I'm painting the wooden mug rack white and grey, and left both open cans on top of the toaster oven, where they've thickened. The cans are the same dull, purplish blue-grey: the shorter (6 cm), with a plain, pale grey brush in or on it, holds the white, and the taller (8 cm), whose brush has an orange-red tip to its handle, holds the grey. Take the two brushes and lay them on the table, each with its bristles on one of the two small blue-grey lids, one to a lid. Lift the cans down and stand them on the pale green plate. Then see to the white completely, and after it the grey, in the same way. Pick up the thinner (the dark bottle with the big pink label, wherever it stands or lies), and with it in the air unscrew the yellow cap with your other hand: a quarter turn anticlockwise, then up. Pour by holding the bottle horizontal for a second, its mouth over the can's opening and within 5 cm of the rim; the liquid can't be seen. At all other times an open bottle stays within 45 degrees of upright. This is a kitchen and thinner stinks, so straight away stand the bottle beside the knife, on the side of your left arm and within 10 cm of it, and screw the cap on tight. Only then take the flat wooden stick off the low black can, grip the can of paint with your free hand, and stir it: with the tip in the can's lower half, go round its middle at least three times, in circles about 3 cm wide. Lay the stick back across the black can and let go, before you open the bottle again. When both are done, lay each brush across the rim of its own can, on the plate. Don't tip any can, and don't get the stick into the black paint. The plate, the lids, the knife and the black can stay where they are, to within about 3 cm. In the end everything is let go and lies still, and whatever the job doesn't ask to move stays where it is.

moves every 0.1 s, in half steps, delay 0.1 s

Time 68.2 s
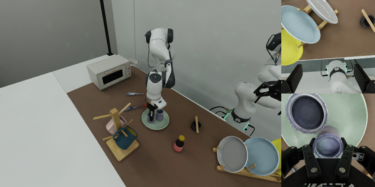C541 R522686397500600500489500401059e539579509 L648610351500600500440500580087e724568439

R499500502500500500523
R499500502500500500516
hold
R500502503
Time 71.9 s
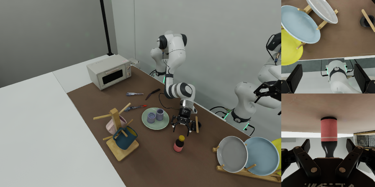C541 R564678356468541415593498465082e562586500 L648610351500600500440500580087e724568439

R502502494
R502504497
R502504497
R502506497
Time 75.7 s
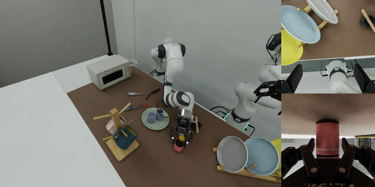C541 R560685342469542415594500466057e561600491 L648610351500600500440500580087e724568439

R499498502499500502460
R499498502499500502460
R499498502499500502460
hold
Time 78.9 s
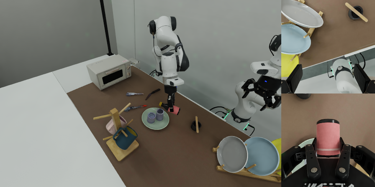C541 R554655390517591462459471413050e545564529 L637613362502600500471501596087e727568435

R484470584541572446490 L381536621502594504500
R486472581546572450490 L379536620503594502500
R485470578548572451490 L377538619504594501500
R483472574551572453490 L375538619504594501500
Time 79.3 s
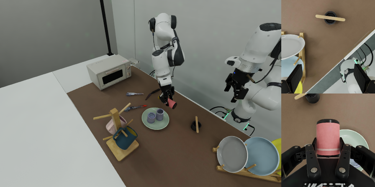C541 R552655404532592477429507430050e546562533 L620618380501600498519502598087e728566429

R482470569553572454490 L373536621507596500500
R482472566556572459490 L371532621507596500500
R484474563558572461490 L371528621506596499500
R487480559562570466490 L368526622506594499500
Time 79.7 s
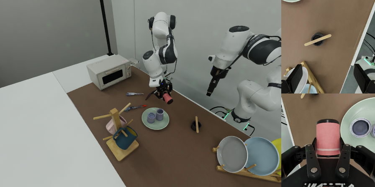C541 R550656418545589494415540464050e545562535 L604625397500600497564502577087e721562421

R488486558563568467490 L367526623506594499500
R487496555567566469490 L367526623507594497500
R488502551568564470490 L367528623507594497500
R488510548572562473490 L366528620504596498500
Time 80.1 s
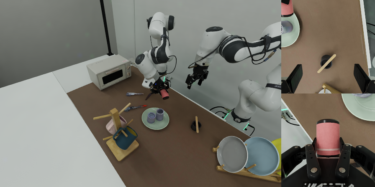C541 R548658433555583510416554510050e542562535 L587630415499600498593501538087e707558415

R488514543573560474490 L365528619504596498500
R488516543575560475490 L364528617501596498500
R487518542576558476490 L362528613498596499500
R487520542578558477490 L359528613497594500500
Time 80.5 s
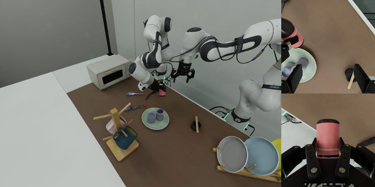C541 R546663446566571525429547553050e536565532 L570635434500600501599500489087e688557413

R487520542578556480490 L359530613499594502500
R486522539577554482490 L368528604500586500500
R487522538576552483490 L378524594500578500500
R491518526562544486490 L401518572500562500500
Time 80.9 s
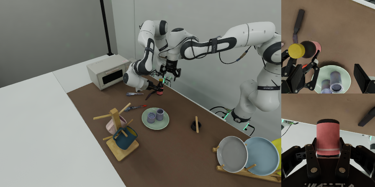C541 R544668457577554534448521583050e528570528 L553640451500600501583500445087e668562414

R496512516549538486490 L423510553498548499500
R500502500528526488490 L450500528498528499500
R503494490513520492490 L470492511498514499500
R504488481504514495490 L483488500497506500500
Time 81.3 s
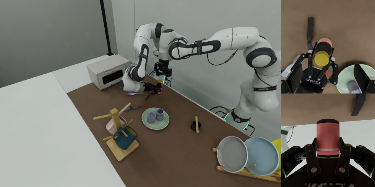C541 R543672463583542536460500592050e523574526 L543643460500600502568501427087e655568415

R504484478500512497490 L490488493
R504484478498512496490 L493490493
R504484478498512496490 L495492494
R500486483498510499490 L496494495
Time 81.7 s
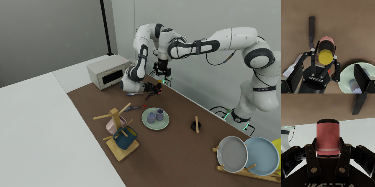C541 R543672462585540535463499593050e523574526 L542642460500600501567501426087e654568416

R497490488498506499490 L496498499
R495494494 L496502499
R496496495 L497504500
R497498498 L497504500
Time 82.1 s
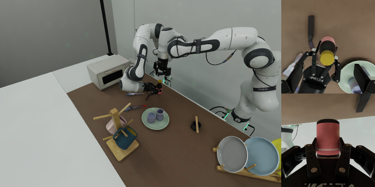C541 R543670461586539532466500594050e523574526 L541641459500600500567500425087e654569416

hold
hold
hold
hold
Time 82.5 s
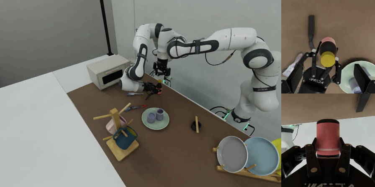C541 R543670461586540531466500594050e523574526 L541642459500600500567500425087e653569416

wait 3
L500514497501500498462
L496532495504500498463
L496542495504500498465
L495550496504500498482
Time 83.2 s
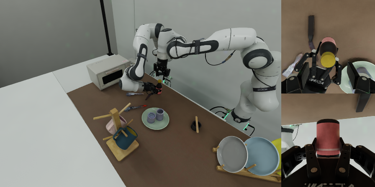C541 R543670461586540531466500594050e523574526 L541643459501600500566500425060e653569416

L494550498
L496548499
L497534498
L497522498
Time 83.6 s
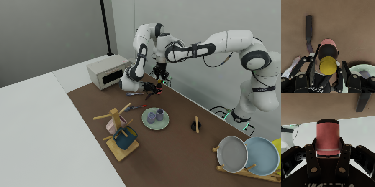C541 R543670461586540531466500594050e523574526 L541649459503600501566499425050e651570416

L498510496
L498506496
L498506496
L498506496
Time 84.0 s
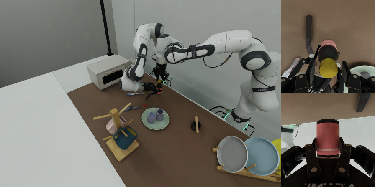C541 R543670461586540531466500594050e523574526 L541651459503600501566499425050e651571415

L501504496
L504502498
L506498499
L507494500
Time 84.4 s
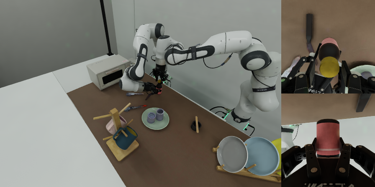C541 R543670461586540531466500594050e523574526 L540652459501600501566500425050e651570415

L508494503
L506494502
L505496504
L502500504
